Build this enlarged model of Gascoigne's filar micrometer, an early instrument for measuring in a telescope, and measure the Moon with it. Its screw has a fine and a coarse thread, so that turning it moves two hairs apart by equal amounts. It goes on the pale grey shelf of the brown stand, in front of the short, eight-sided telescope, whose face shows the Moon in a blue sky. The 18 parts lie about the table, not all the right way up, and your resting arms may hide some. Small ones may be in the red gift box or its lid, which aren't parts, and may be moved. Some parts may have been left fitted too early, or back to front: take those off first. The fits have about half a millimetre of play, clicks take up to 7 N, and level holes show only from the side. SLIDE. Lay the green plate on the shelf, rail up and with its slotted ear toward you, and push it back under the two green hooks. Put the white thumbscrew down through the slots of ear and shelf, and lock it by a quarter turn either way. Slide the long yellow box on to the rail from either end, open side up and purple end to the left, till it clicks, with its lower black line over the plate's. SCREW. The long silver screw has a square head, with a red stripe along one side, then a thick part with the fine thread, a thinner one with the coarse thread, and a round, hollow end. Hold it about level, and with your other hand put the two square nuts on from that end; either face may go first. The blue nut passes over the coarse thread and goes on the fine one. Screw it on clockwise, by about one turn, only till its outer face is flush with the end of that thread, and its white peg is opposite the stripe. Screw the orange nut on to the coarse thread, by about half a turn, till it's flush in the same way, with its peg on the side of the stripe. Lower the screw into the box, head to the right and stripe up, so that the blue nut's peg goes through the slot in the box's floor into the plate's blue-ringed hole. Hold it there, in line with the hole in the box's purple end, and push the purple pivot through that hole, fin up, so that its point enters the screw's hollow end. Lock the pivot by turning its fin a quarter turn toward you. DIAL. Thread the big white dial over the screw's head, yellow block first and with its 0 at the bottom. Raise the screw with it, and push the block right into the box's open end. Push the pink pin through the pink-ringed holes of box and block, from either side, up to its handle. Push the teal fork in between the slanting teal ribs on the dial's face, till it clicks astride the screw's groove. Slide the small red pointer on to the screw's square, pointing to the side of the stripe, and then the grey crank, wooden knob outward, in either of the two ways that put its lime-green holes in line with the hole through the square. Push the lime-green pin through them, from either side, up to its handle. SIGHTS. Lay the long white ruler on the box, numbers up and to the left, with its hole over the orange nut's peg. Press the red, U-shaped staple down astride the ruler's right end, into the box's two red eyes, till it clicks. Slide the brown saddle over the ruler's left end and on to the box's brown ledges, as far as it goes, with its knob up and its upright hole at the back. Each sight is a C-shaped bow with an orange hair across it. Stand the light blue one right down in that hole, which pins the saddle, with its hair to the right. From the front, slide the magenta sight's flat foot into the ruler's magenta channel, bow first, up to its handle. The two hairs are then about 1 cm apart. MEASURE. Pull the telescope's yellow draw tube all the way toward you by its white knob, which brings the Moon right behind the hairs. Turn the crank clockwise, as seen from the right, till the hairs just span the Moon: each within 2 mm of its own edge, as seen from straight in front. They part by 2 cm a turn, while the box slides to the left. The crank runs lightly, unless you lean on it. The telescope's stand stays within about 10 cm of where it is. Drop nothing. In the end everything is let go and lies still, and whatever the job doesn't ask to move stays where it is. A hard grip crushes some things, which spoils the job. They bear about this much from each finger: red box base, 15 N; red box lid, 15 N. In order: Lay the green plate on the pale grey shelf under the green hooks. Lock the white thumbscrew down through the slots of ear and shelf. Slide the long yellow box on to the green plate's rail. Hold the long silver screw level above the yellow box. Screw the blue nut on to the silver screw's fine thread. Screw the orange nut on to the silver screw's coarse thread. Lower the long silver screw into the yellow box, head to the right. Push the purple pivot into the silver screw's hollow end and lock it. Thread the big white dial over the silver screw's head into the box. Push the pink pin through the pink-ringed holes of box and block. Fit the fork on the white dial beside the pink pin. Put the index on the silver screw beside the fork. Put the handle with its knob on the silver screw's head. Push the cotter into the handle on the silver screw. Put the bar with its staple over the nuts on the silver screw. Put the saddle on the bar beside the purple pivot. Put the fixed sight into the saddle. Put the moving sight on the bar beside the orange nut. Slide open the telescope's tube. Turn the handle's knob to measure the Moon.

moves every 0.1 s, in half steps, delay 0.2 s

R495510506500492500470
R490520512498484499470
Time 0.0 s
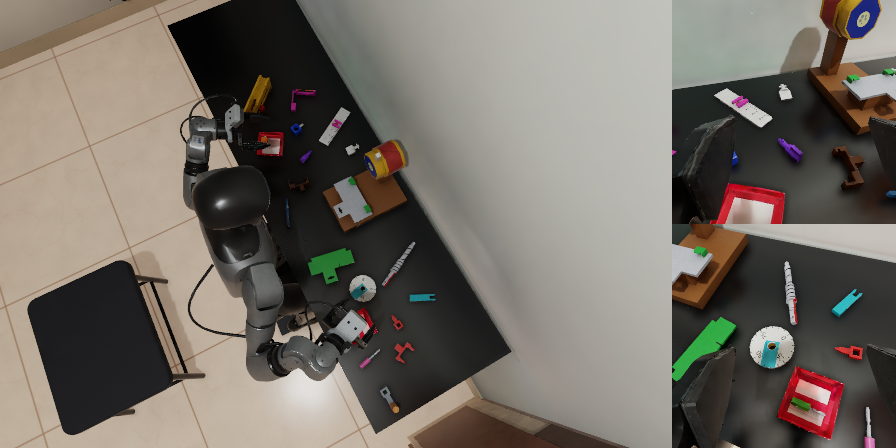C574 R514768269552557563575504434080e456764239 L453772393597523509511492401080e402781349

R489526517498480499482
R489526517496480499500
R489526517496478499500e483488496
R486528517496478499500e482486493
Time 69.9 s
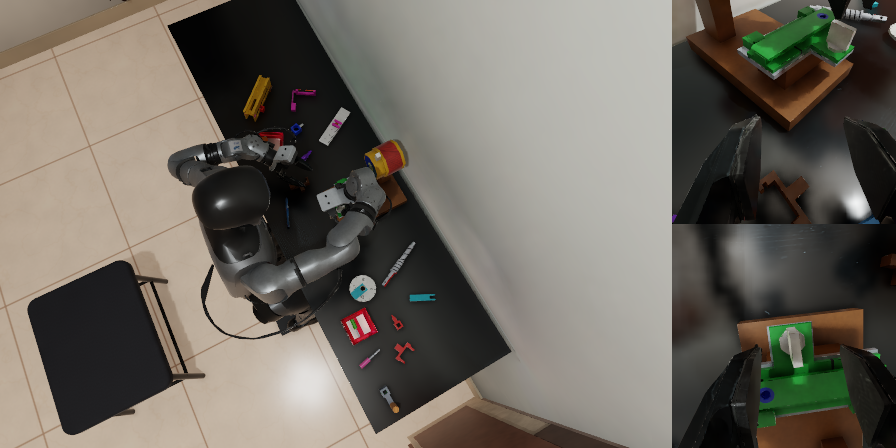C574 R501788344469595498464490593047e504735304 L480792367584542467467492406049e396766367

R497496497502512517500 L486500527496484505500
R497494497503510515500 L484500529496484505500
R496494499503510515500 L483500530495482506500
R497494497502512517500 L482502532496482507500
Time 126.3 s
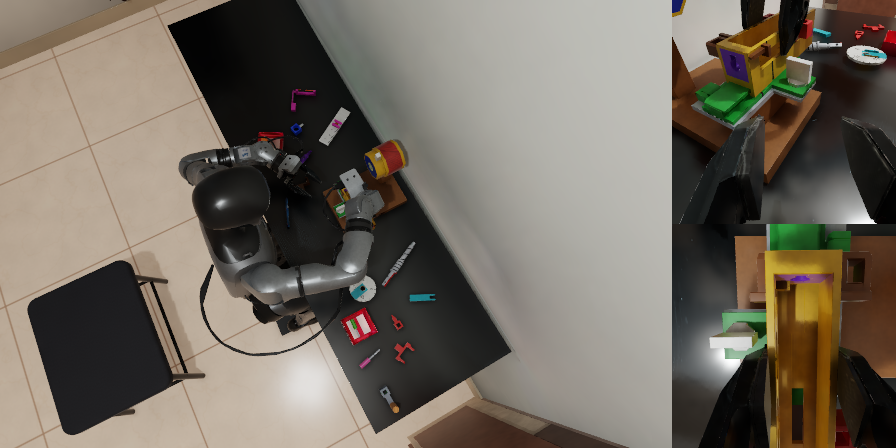C574 R512792348484593532589499547035e508734293 L485790356582524448446500416045e402772367

R493500512
R491500514
R491500514
R491500514
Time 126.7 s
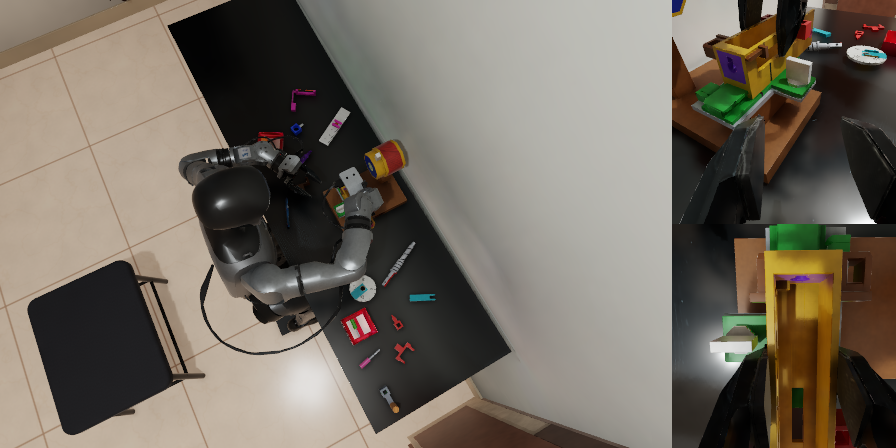C574 R512792349485594531589499546035e508734294 L485790356582524448446500416045e402772367

R491500514503498503490
R493500512
R491500514
R491500514
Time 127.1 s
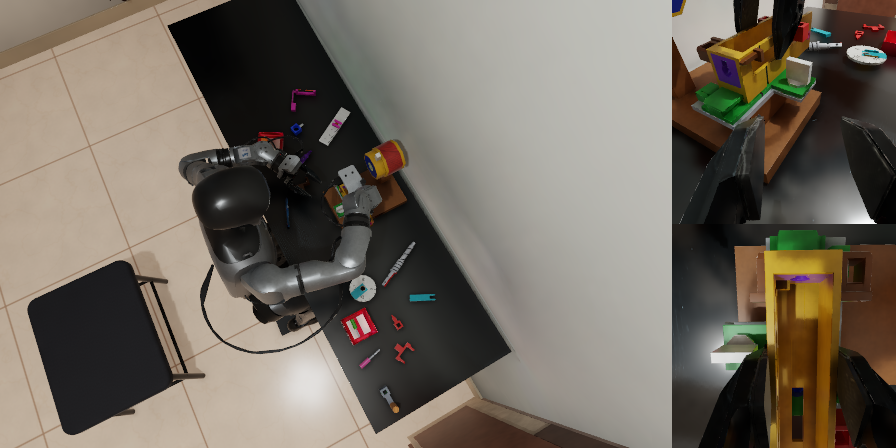C574 R511792350484594531589499546035e508734295 L485790356582524448446500416045e402772367

R492500509
R492500509
R492500509
R491500514
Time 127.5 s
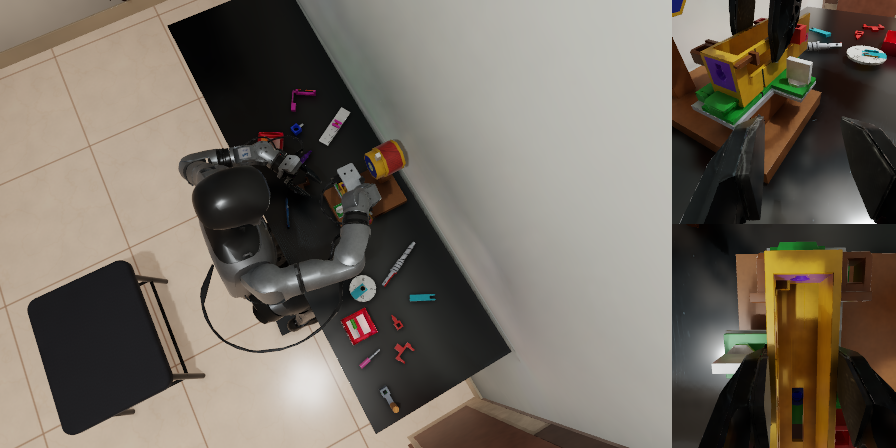C574 R510792352484594531589500546035e507735297 L485790356582524448446500416045e402772367

R491500514503498503490
R492500509
R496500505
R495500506
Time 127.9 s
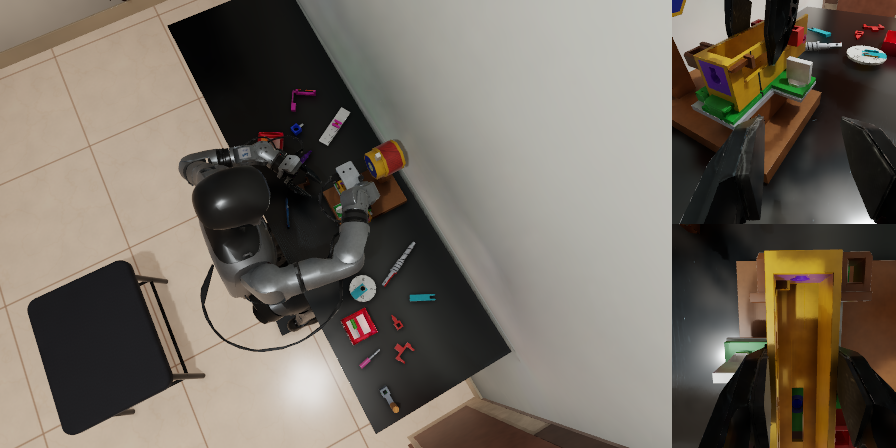C574 R510792353484593532589500546035e507735298 L485790356582524448446500416045e402772367

R495500506
R496500505
R495500503
R496500505
R496500505
R497500503
R496500502
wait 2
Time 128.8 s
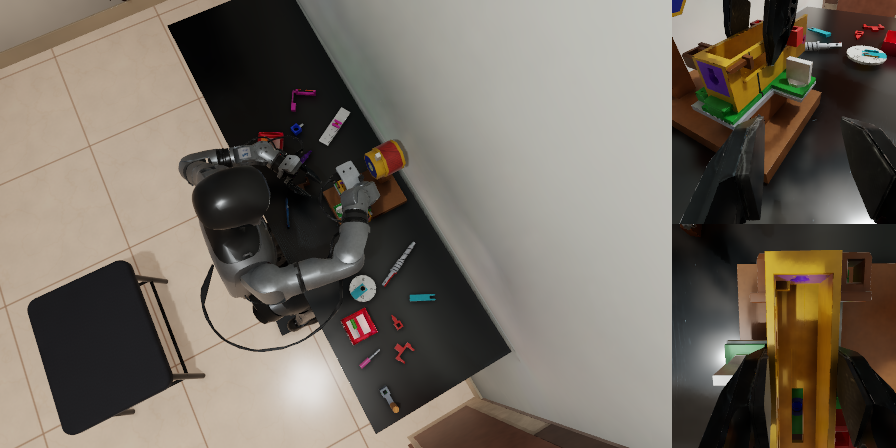C574 R509792353483593532588500547035e507735298 L485790356582524448446500416045e402772367

hold
R503500497
R504500493
R504500493
R505500494
R505500494
